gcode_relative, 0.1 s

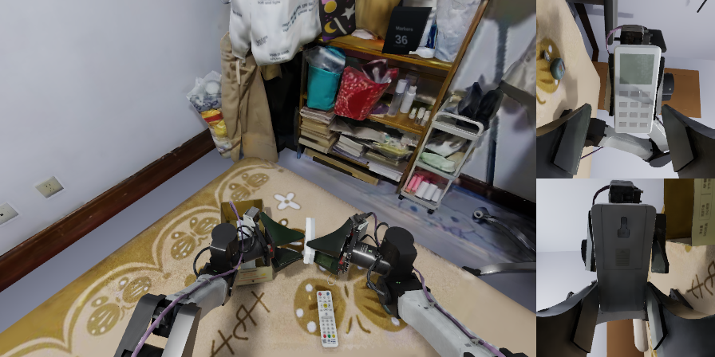R 266 -44 247, 47 88 -7, -3 -7 -100, 50. L 284 -8 236, 37 -93 -2, 7 0 100, 82. Camera -91 64 866, 70 0 -72, -1 -100 -1

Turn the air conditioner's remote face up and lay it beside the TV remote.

T1 G91 G1 X0.0 Y0.0 Z0.0 A0.0 B0.0 C0.0 S7.9
T2 G91 G1 X0.7 Y-2.4 Z0.0 A0.1 B0.2 C0.0 S80.4
